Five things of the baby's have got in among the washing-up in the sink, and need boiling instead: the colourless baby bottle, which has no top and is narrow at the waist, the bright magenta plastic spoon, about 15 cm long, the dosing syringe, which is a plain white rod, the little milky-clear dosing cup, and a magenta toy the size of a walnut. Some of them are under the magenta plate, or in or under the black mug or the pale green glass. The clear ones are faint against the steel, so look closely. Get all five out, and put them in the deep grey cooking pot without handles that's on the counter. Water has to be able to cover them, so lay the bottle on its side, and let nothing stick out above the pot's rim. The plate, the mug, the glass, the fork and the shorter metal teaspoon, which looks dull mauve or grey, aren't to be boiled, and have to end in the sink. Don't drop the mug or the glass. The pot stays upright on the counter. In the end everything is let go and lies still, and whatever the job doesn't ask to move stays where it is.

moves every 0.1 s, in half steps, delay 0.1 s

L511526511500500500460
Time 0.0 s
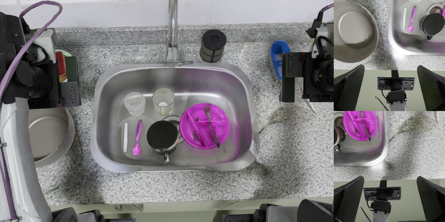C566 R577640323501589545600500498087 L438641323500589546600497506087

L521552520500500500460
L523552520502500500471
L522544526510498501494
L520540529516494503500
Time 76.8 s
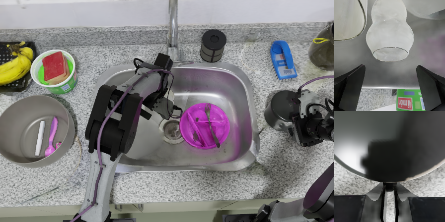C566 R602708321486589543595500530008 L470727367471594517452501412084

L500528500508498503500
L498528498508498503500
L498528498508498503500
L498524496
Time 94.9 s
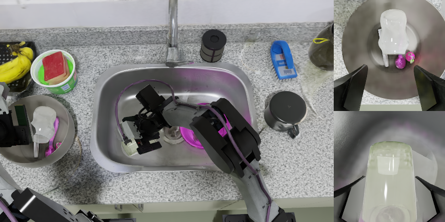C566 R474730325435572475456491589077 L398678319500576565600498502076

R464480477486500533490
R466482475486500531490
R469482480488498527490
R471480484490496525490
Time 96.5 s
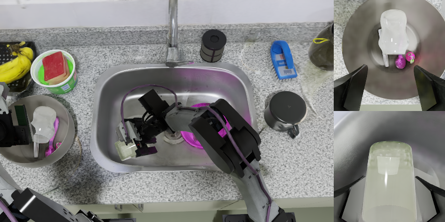C566 R469728321425558470457492590077 L397678319500576565600498502076

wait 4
R502508502501500508490
R506518502501500516490
R510528501500500526490
R516540497498500532490
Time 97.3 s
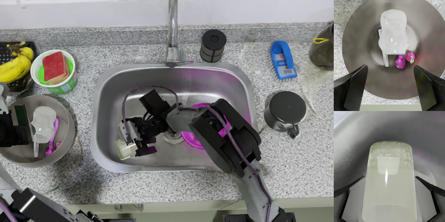C566 R470728322420553471458486590077 L397678319500576565600498502076

R514542497495500536490
R510542495495500536490
R513540489492500533490
R515534485490500531490
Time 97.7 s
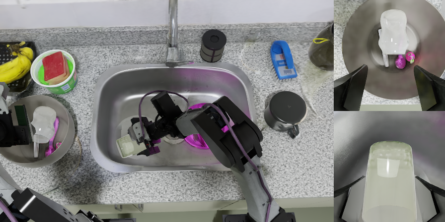C566 R471730323413539472462479590077 L397678319500576565600498502076

R515526487486500531490
R515522489482502529490
R517522489474502522490
R519520485469502518490
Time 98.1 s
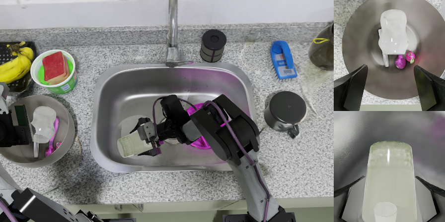C566 R472730323407524471466478592077 L397678319500576565600498502076

R519520483467502514490
R521522481465504512490
R522526479459504507490
R523528482454504503490
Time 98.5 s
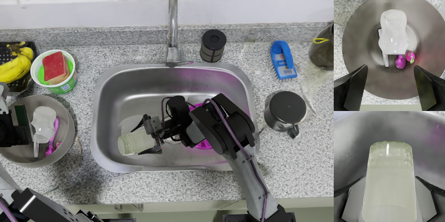C566 R473728323405511470469490594078 L397678319500576565600498502076

R521526483448504498490
R519524487446506496490
R513524493444506492490
R510524497445508488490
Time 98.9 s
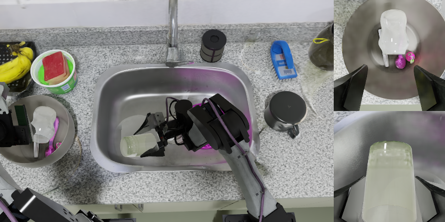C566 R475728321406505468468509594078 L397678319500576565600498502076

R508526497443508484490
R508530497441510480490
R508538499437510477490
R508544499436512475490
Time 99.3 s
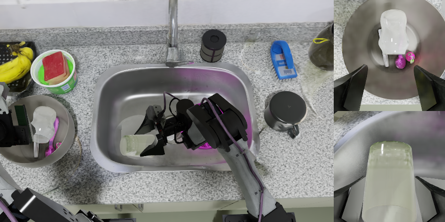C566 R475726321406503466468531590078 L397678319500576565600498502076

R510550499434512475490
R510552497432512473490
R510550497445512478490
R508546497461512483490
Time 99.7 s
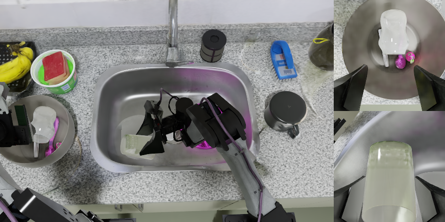C566 R475727321406503466472553580078 L397678319500576565600498502076

R508544497473510488490
R506546498479510488490
R506546498483510491490
R506546498483512491490
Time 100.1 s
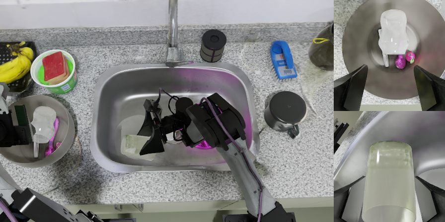C566 R475727321406503465473558577078 L397678319500576565600498502076

R506542500485510491490
R504526504490510495490
R499510508498508498490
R497502508500506500490
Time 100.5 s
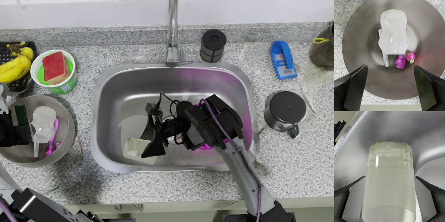C566 R476732320405504468478565573078 L397678319500576565600498502076

R498498506
hold
hold
hold
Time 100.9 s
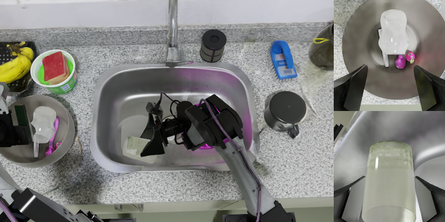C566 R476732321405504470480565573078 L397678319500576565600498502076

hold
hold
hold
hold
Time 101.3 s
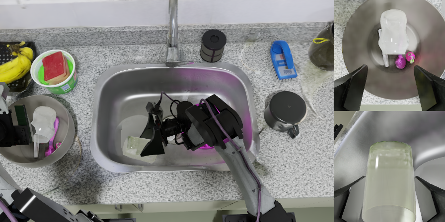C566 R476732321405504470479564574078 L397678319500576565600498502076

hold
R500500500502500498490
R502500504504500496490
R502500506506500494490
R501496510509500493490
R501486514513500491490
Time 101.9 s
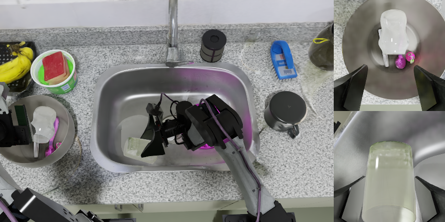C566 R476736320405507470481565574078 L397678319500576565600498502076

R499474518517500491490
R499468520521500491490
R501472516521500491490
R505478512519500487490
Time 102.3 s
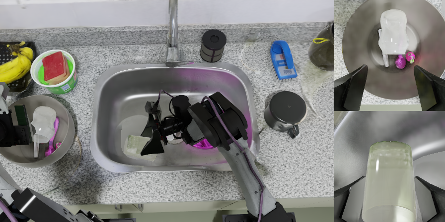C566 R476734324405513472485559579078 L397678319500576565600498502076

R505480512519498487490
R505476514521496485490
R503470518525494486490
R502464524531494482490
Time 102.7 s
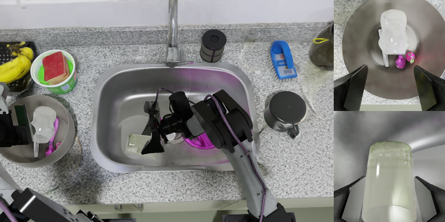C566 R477736326406524474491554584078 L397678319500576565600498502076

R504460524535492480490
R506460523538490477490
R507462521540488473490
R507462519542486471490
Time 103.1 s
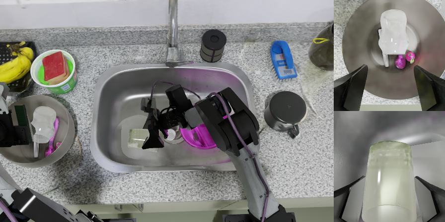C566 R479736332411540480497539592078 L397678319500576565600498502076

R507462517542484469490
R505462514542482469490
R503460514542480469490
R505458514540480467490
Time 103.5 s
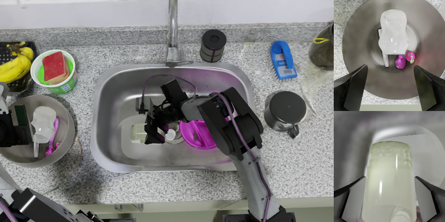C566 R481736336420559486498521598078 L397678319500576565600498502076

R507456517540480467490
R507454519540478467490
R507452521540478467490
R509452521541476465490
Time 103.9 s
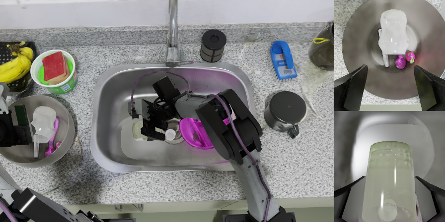C566 R482737340433574492493504600078 L397678319500576565600498502076

R509452521541476463490
R511450521539476463490
R510450523539476463490
R512450525537474461490
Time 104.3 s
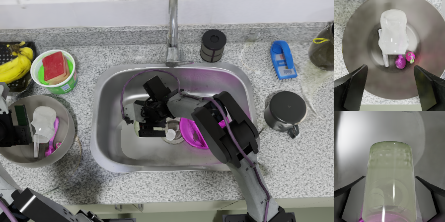C566 R484737344449586500483490598078 L397678319500576565600498502076

R514452527535474458490
R516456525533474456490
R521468522531474454490
R527482516528474450490
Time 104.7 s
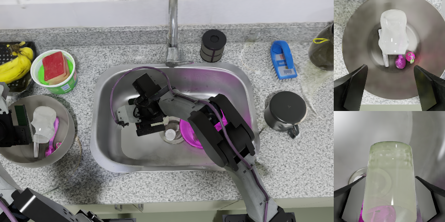C566 R484731350465593513469475592078 L397678319500576565600498502076

R531492512524474446490
R535500513522474443490
R539504513520474439490
R541504513518474439490
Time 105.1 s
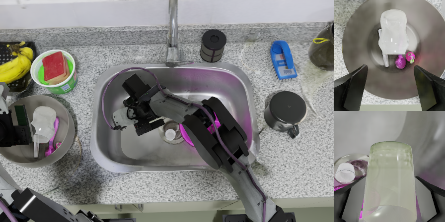C566 R485731354481596521457472586078 L397678319500576565600498502076

R541500515519474437490
R541496515519474437490
R543494515519474435490
R545492517517474433490
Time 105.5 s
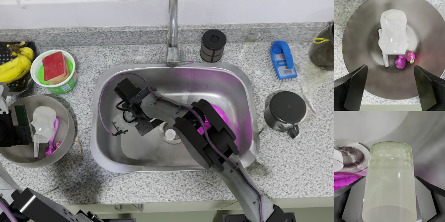C566 R487733358499595530443475578078 L397678319500576565600498502076

R547492517515476431490
R549490520513476429490
R549488518511476431490
R545484509508480440490
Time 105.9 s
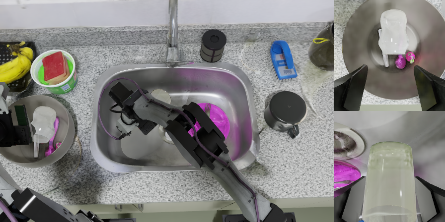C566 R490735363517591538432483571078 L397678319500576565600498502076

R544482505506484448490
R538480503503486454490
R534478504505486458490
R534480504503488458490
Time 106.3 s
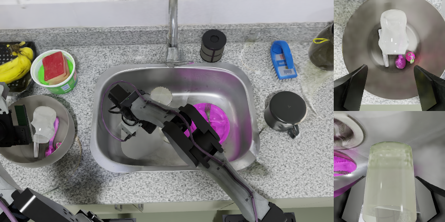C566 R492736365526587541427489568078 L397678319500576565600498502076

R536482505503488458490
R534484504503488460490
R534482498501490464490
R530478496500492468490
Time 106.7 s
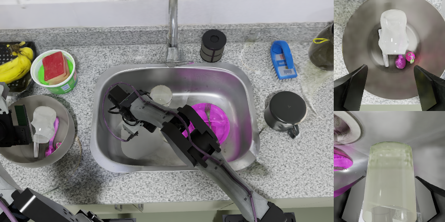C566 R493737367530585544425493565078 L397678319500576565600498502076

R526476496500494470490
R525476494500494472490
R527478494500494472490
R529480490498494472490
